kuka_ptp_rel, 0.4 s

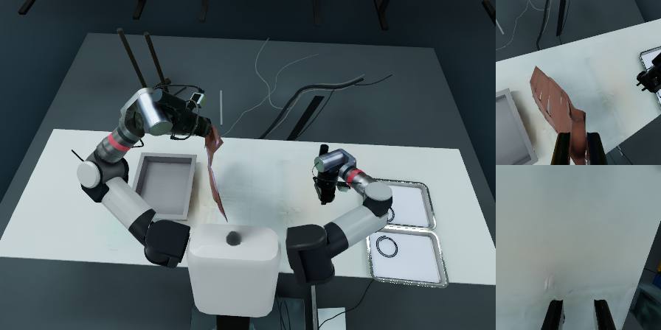R joints -74 -79 70 -89 -95 85 20, 301 -362 166, -34 -6 -94, -93 -16 34, 25. L joints -107 81 -34 -104 106 91 48, 389 138 558, 37 -43 -82, -39 -88 28, 12. Camera -166 -33 1343, 47 2 -88, 5 -100 1

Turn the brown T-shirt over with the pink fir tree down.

R: GRIP(25.1)
L: PTP_REL {A1 0.60, A2 -0.05, A3 0.27, A4 0.07, A5 -0.05, A6 -0.29, A7 0.66}
L: GRIP(0.0)
